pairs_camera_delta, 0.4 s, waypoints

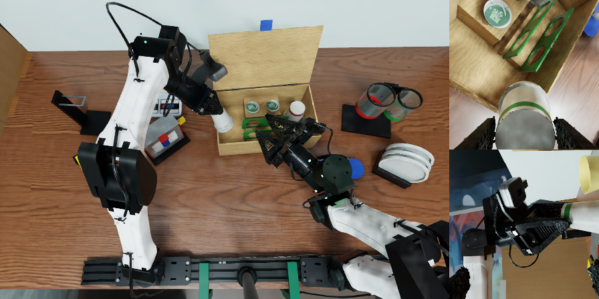R 94 -53 620, -71 -69 17, -16 39 91, 77. L -25 -111 694, 63 31 71, 54 48 -69, 39. Camera 799, -3 -35 -94

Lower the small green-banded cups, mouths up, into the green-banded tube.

R: position x=-3 y=+0 z=+0 rotation rx=-0.8 ry=-0.8 rz=+0.5 grip=+1 | L: position x=+4 y=+10 z=-64 rotation rx=-21.3 ry=+17.6 rz=-33.9 grip=-6
